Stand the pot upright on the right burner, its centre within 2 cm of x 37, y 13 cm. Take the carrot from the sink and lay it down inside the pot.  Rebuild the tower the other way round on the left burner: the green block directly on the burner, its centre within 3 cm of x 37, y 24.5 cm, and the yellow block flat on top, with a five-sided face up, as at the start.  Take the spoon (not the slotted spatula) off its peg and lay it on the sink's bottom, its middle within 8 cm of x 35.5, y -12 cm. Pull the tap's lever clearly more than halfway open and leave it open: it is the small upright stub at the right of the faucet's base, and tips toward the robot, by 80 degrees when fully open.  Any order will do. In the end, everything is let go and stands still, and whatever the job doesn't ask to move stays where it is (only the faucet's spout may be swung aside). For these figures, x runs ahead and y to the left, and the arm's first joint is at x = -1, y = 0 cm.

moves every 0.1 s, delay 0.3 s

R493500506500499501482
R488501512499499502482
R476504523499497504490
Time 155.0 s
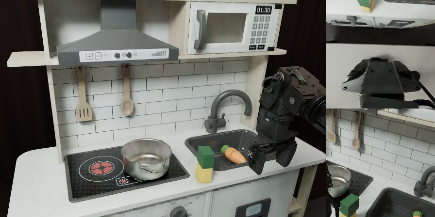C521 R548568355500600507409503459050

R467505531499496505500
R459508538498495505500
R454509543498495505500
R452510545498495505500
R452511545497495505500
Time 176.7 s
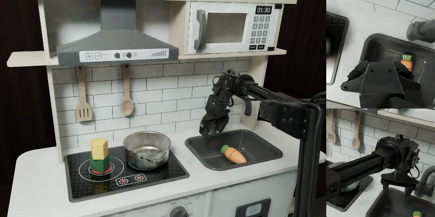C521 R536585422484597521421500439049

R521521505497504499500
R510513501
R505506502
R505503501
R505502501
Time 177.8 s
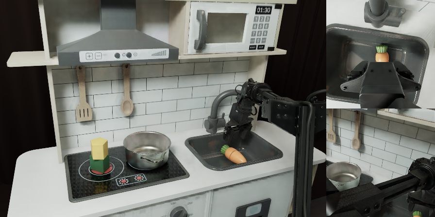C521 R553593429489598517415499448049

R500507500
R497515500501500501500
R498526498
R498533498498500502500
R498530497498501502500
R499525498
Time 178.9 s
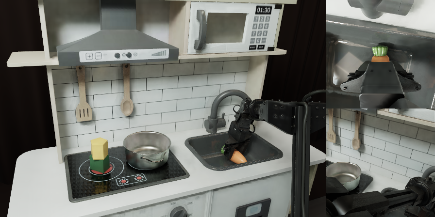C521 R554607430490598519415501448035

R498502499499501501468
R499488500500501500490
R500475501502501500490
R493461500502500499490
R485451498
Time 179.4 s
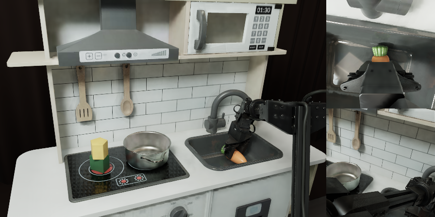C521 R554607430489598519414500448033

R468454489502499499490
R451464480501497499490
R437470475501496499490
R433473474501496499490
R431472473502496500490
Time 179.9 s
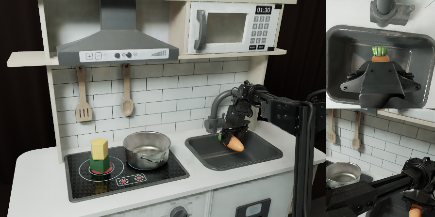C521 R547593426488598517413498451033

R430470475503496500490
R430473474502496499490
R429477474502495499490
R435482475501495500490
R441485477501496500490
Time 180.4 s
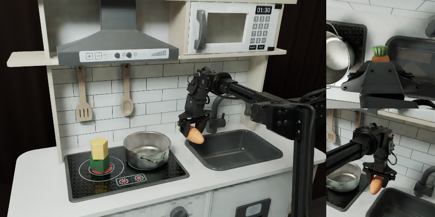C521 R516581414488598517413498451033

R461499484501497498490
R477508490
R490506495
R496501498
R498500498
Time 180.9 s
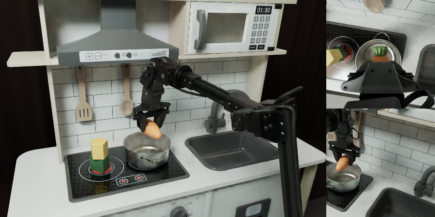C521 R491574403487598517415498447033

hold
hold
hold
hold
hold
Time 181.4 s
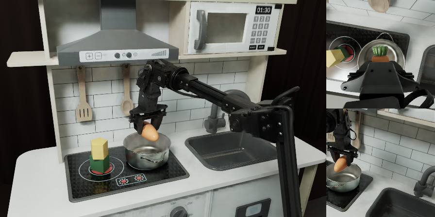C521 R490575403487598517415498447033

hold
hold
R502503501501501501490
R503507501502501502490
R504518501
R504524502502501501490
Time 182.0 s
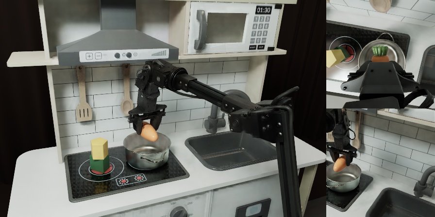C521 R489576403487598518415499447033

R505524502
R504520501
R502515501
R502514501
R502508502499501500514
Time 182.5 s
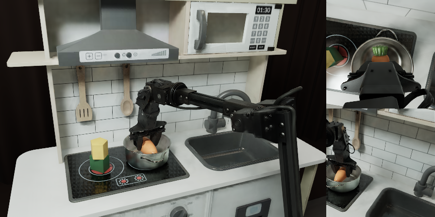C521 R489587403486597520415499447033

R503503501499501499511
R502500502500500500509
R502499502
R502499501
R503499502
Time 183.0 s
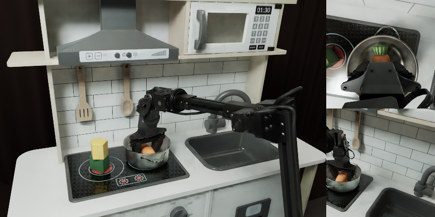C521 R489591403486597520415499447043

R501487501
R500475502501500502500
R496461502506501504500
R493452503510502505500
R488451508521505510489
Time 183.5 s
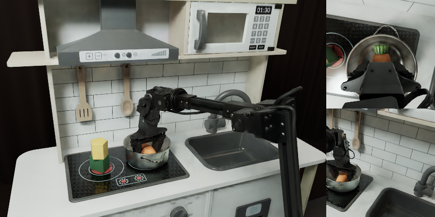C521 R490590403487597520415499447043

R484456512530507514489
R480461512534506516493
R480465511535506516500
R479475512531505514500
R479482513528505512500
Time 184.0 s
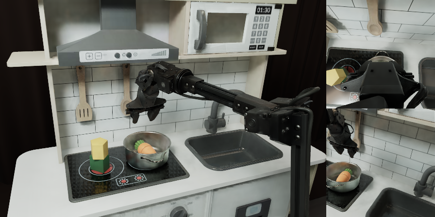C521 R486568410476581553410501457033

R485489514518503507500
R491491514510501504500
R495497509504501502500
R497498504
R498497501
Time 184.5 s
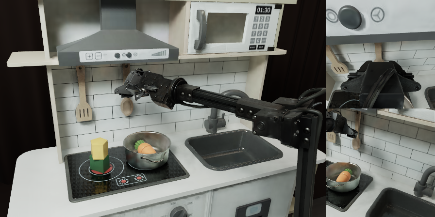C521 R479556417471542586405498468032

R498497500
R498497500
R498497500
hold
hold
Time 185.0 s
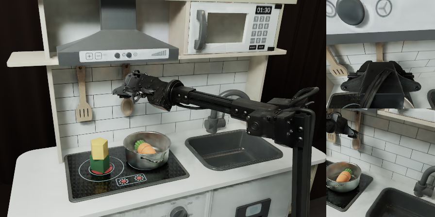C521 R478556419471540587405498469032

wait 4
R498502503
R497503507499499500500
R494507515
R494508522
R496510521
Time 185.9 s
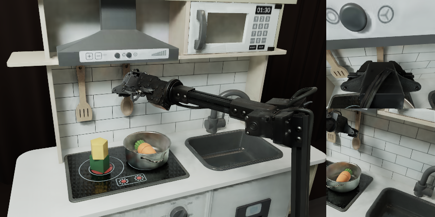C521 R477556419470539587405498468032

R498510517
R499505509498500500468
R501503504498500500468
R502501502499501501482
R502502502499501500486
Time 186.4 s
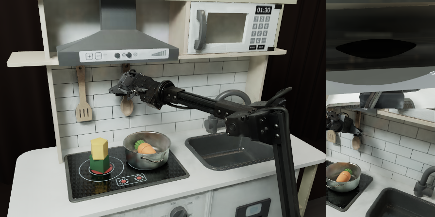C521 R474558427470539587406500467026

R502501501499501500486
R502502501499501501486
R501499496
R502496491499500499490
R503496484
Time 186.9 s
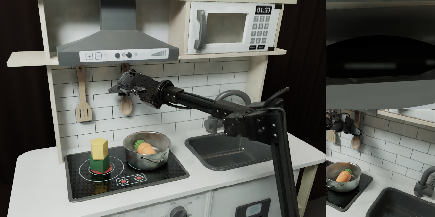C521 R474558427469540586406499467015

R503497478500500500490
R503500474
R503503472501499500490
R516508476495501500490
R528511480488504500490
R544510483478509502490
R556509484472511503490
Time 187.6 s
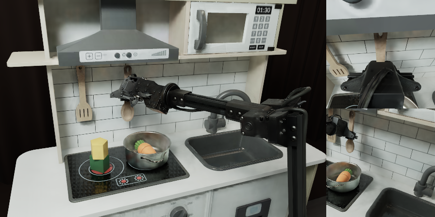C521 R477560419470541586405497468015

R565505488469514504490
R568503491467515505490
R568508497464516505490
R565512503464517504490
R563512510464517504490
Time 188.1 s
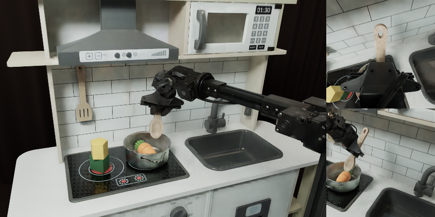C521 R499566410480576562402484487015

R560514514463516504490
R559520520463517503490
R557526522462518503490
R545544519469514503490
R535559516476510503490
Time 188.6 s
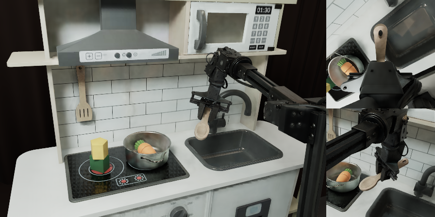C521 R529570412483598508405482525015

R522563507484505502490
R513562502491502500490
R506544498495501499490
R501528497497500499490
R501513498
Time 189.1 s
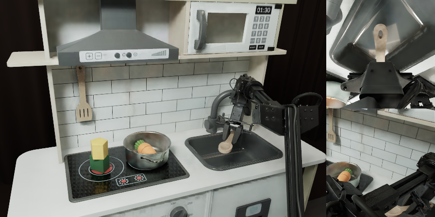C521 R547593421478593471412494546015

R501505497
R501502498
R500502498
R500502498
R501502498
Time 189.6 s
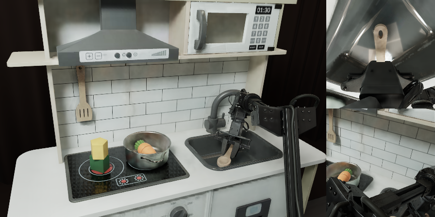C521 R547602420478592469412494547015

hold
hold
hold
hold
R500506500
R500511500
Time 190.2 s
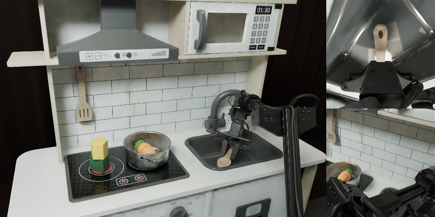C521 R547602420478592468412495547015

R500514499
R500517499
R500515499
R500512499
R500505500499500500514
R500502500499500500514
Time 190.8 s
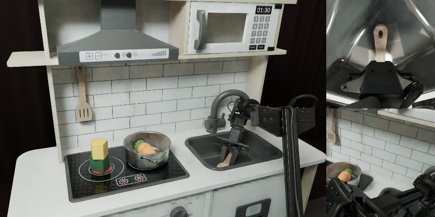C521 R547608420478593469412494547015

R500501500499500500511
hold
hold
hold
hold
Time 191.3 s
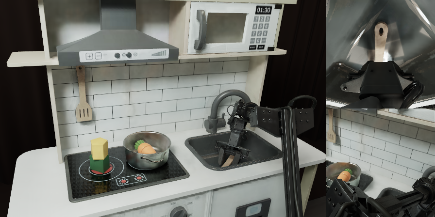C521 R547610420478592469412495547027

R500489501501501500500
R500477502502501500500
R499467507509496499500
R497463512517492499500
R499464516527488497493
R501469519533485496493
R500470520536483496495
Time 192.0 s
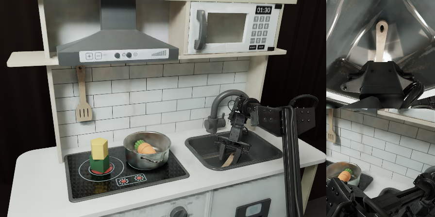C521 R547604421479594472411493544027

R500474519535484496500
R500475519536485497500
R501475519536485498500
R501476519535485498500
R501476521536486498500
